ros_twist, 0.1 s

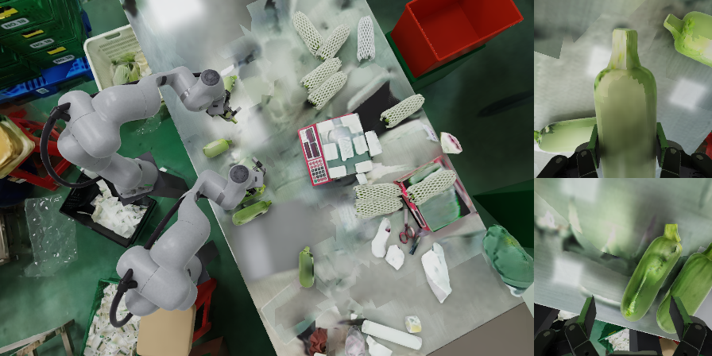R 439 -25 139, -2 -1 -100, 33 -94 1, 87. L 497 350 143, -4 -1 -100, -92 -38 4, 59. Camera 473 -169 1567, 5 8 -100, 89 -45 1

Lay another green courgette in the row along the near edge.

right_twist: {linear: {x: 0.048, y: -0.263, z: -0.002}, angular: {x: 0.00, y: -0.01, z: 0.40}}
right_gripper: {position: 0.087}
left_twist: {linear: {x: -0.094, y: -0.255, z: -0.001}, angular: {x: 0.00, y: 0.00, z: 1.30}}
left_gripper: {position: 0.019}
